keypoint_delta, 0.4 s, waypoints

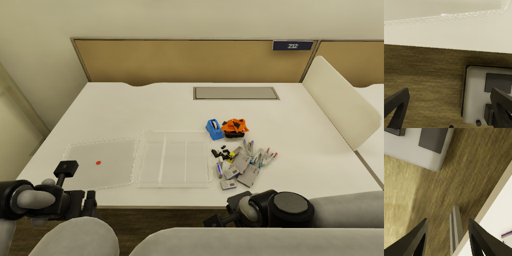R 134 548 176, 0 100 0, -33 0 94, 44. L -322 535 224, -3 94 35, 100 1 7, 89. Base. Camera 653, 0 70 71, 100 0 0

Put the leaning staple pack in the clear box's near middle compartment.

R500500500502500495499500504 L500500500 B520497500
